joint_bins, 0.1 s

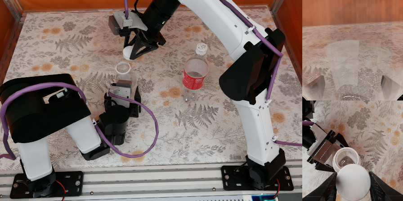R joints 40 127 141 -90 -36 -74, 299 50 236, -21 59 -78, 91 41 6, 38. L joints -61 109 18 78 -51 -10, 280 74 78, 98 -16 -15, -16 -99 0, 64. Camera -126 4 708, 49 -1 -87, -3 -100 -1

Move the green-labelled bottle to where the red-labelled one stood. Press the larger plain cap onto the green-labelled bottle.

130 128 126 131 128 131 76 128 128 128 128 128 128 149
